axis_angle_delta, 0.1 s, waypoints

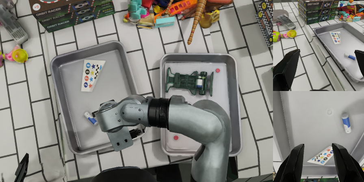R 234 45 102, 16 7 -98, -26 97 3, 37. L 151 287 176, 91 -34 -25, -34 -94 7, 82. Camera 159 -17 779, 18 -2 -98, -10 -100 0

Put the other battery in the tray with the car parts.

right position: 0.4 4.0 -1.0; rotation: 0.07 -0.33 0.94 10.6; gripper: 3.8
left position: 0.0 0.0 0.0
